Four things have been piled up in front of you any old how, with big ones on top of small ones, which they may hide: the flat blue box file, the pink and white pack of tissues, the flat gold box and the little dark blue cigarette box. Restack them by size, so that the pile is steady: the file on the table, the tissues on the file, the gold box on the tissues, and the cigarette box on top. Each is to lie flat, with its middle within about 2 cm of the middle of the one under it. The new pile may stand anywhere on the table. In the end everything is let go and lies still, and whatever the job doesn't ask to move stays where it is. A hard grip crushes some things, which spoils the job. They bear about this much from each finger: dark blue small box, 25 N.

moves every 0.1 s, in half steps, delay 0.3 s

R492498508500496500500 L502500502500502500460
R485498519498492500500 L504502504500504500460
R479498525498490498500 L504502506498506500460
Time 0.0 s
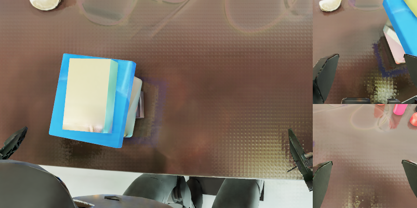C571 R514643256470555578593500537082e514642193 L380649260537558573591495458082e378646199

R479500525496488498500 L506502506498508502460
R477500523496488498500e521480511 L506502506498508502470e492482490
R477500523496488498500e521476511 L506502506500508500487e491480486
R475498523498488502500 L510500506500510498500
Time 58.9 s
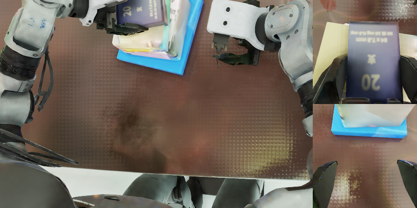C571 R478663294432571517523498597070e518621241 L448653305567574504509497400056e397623264

L500500500500502500526
L500500500500502500526
L478470499502500500516
L454444498
L439432483500488500500
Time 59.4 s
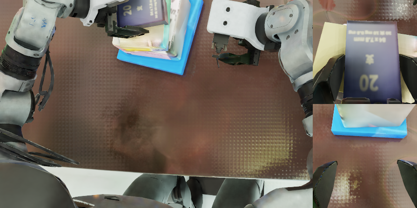C571 R478663294432571517523498597070e518621241 L448653305567574503508496400078e396622263

L439436469500480498500
L438440459500474498500
L440444457500472498500
L465462472500482498500
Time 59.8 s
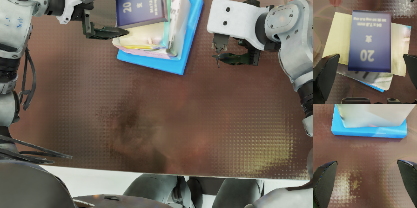C571 R478663294432571517523498597070e518621241 L437644304565576509517498401080e390618261

L489482484500492496500
L504494496
L500494498
L500496500
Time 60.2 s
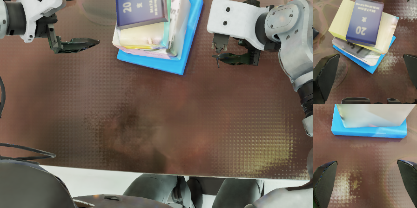C571 R478663294432571517523498597070e518621241 L430638299563576517529498404080e383615256

L500496500
hold
hold
hold
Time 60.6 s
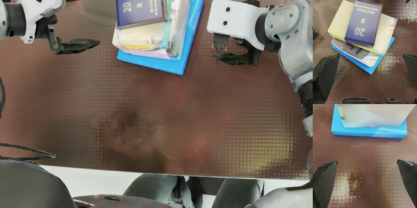C571 R478663294432571517523498597070e518621241 L430637299564575518530497405080e383615256

hold
hold
hold
hold
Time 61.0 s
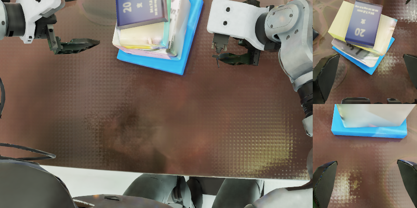C571 R478663294432571517523498597070e518621241 L430637299564575518530498404080e382615256

hold
hold
hold
hold
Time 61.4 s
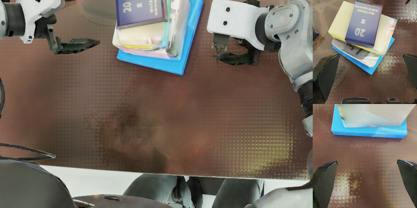C571 R478663294432571517523498597070e518621241 L430637299564575518530498404080e382615256

hold
hold
hold
hold
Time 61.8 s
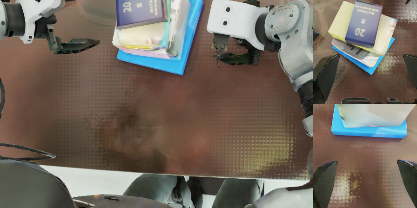C571 R478663294432571517523498597070e518621241 L430637299564575518530498404080e382615256

done
